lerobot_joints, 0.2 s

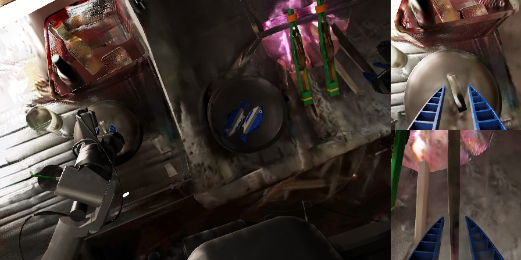R joints -8 -58 -13 -54 102 -55 23, 378 -622 38, 54 0 -84, 34 -91 22, 36. L joints -16 39 -27 -111 -164 -64 -130, 455 193 46, 64 -11 -76, -6 -99 10, 38. Camera 183 9 1001, 19 -7 -98, -32 -95 0
{"right_j1.pos": -8.4, "right_j2.pos": -58.2, "right_j3.pos": -13.3, "right_j4.pos": -54.1, "right_j5.pos": 102.1, "right_j6.pos": -54.9, "right_j7.pos": 22.7, "right_grip.pos": 36, "left_j1.pos": -16.3, "left_j2.pos": 38.7, "left_j3.pos": -26.8, "left_j4.pos": -111.3, "left_j5.pos": -164.0, "left_j6.pos": -64.2, "left_j7.pos": -130.2, "left_grip.pos": 37}

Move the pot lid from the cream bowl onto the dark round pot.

{"right_j1.pos": -2.4, "right_j2.pos": -60.7, "right_j3.pos": -16.3, "right_j4.pos": -63.1, "right_j5.pos": 101.5, "right_j6.pos": -56.8, "right_j7.pos": 28.5, "right_grip.pos": 37, "left_j1.pos": -16.4, "left_j2.pos": 38.9, "left_j3.pos": -26.9, "left_j4.pos": -111.3, "left_j5.pos": -163.8, "left_j6.pos": -64.1, "left_j7.pos": -129.9, "left_grip.pos": 0}
